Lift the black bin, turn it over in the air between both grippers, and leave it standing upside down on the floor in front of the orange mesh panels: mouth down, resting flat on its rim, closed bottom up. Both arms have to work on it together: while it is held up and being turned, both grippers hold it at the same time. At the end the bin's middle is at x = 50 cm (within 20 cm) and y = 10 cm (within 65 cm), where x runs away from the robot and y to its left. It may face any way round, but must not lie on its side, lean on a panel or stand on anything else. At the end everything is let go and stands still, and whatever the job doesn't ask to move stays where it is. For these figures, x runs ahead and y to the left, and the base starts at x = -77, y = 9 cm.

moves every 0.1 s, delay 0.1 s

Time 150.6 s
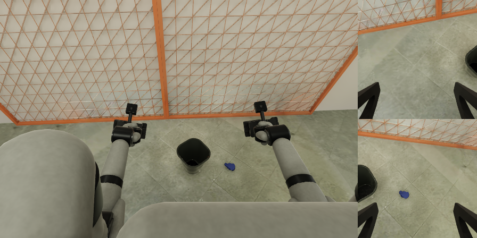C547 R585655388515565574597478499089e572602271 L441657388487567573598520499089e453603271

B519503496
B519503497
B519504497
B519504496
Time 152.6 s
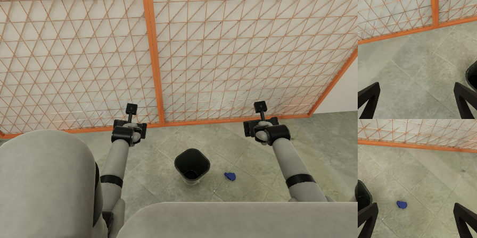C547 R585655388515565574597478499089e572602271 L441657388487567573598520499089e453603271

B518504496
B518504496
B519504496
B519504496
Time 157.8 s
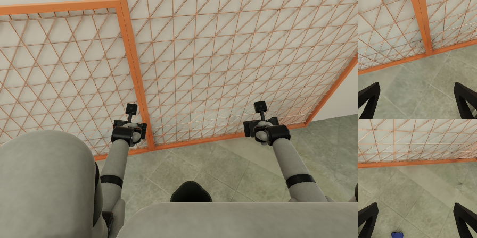C547 R585655388515565574597478499089e572602271 L441657388487567573598520499089e453603271

B519502496
B519502496
B514501498
B510500499
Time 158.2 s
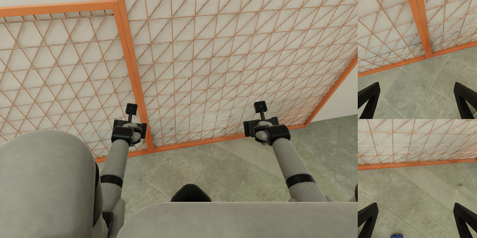C547 R585655388515565574597478499089e572602271 L441657388487567573598520499089e453603271

B505500499
hold
hold
R496513493498494501500 L503512493499506499500
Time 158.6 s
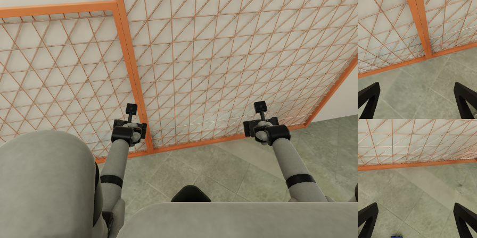C547 R585655388515565574597478499089e573602271 L441657388487567573598520499089e452603271

R493526485497489503500 L506525486497511498500
R494529483496488502500 L504529482496511498500
R495536478494488502500 L505533480495511498500
R492534481495487503500 L507531482496513497500
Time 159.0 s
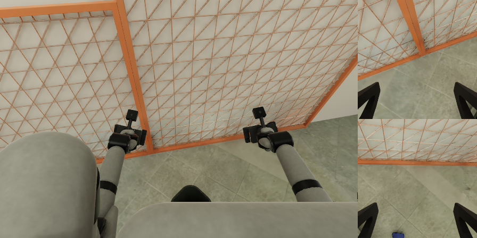C547 R582664384501568573597482515089e576602268 L443666383500570571597517484089e449602268

R495527484496489502500 L506527484496512498500
R495529483496489501500 L504528484496511498500
R492532482496487502500 L507530483496513498500
R494531483495488502500 L505528484496512499500
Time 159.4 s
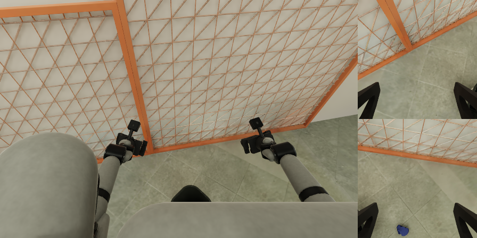C547 R579676377486572568594487532089e579601267 L446678376515573566594511467089e445601267

R496529484496488501500 L504527486497511499500
R495527488497487502500 L505527488498512498500
R495525488497488502500 L506526488497512498500
R494527487497488502500 L507527487497512498500
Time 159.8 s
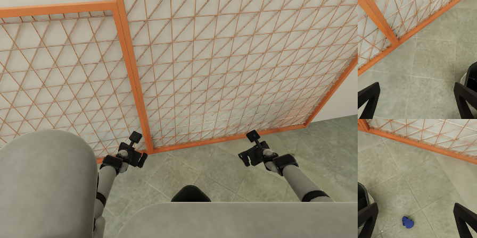C547 R579689370474575560588492547089e579599271 L446690369526576559588507452089e445599271

R488529488498487503500 L511527489498513497500
R489527489498488503500 L510526489498511497500
R491526491499489504500 L509526491500510496500
R483523493500489504500 L516523493500511496500
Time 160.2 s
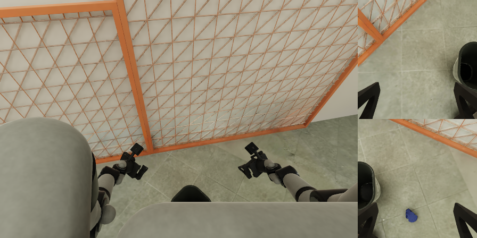C547 R579700363463577552579496561089e574598280 L446701363537577552579503439089e450598281

R480520499501491504500 L520520497501509495500
R485527490499491503500e494528500 L515526491500509497500
R495521491499494502500e496522499 L504521493500505498500e504522500
R494526488500494502500 L506525489499505498500
